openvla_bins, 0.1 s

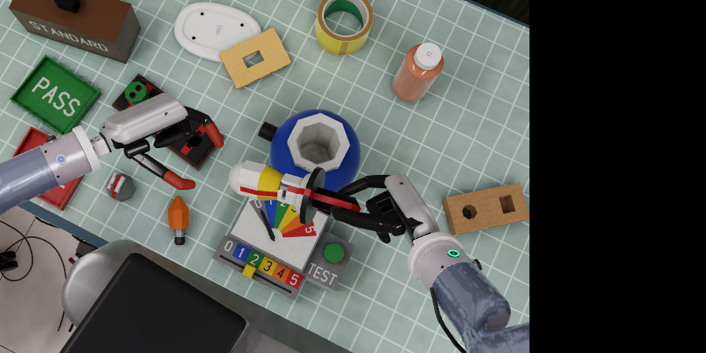R 95 32 823, -93 -24 28, 36 -55 75, 25, tips -13 72 144, -28 112 142, -27 76 81, -46 83 80, -63 89 75. L -84 -22 863, 83 56 2, 56 -82 10, 55, tips 14 56 146, 28 126 144, 26 80 79, 43 81 74, 61 89 69. Camera 1109, 0 -22 -98

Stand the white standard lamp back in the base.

129 131 128 126 119 138 0 128 128 128 128 128 128 128 128 128 128 128 128 128 128 128 130 126 125 119 129 121 167 128 128 128 128 128 128 128 128 128 128 128 128 128 128 128
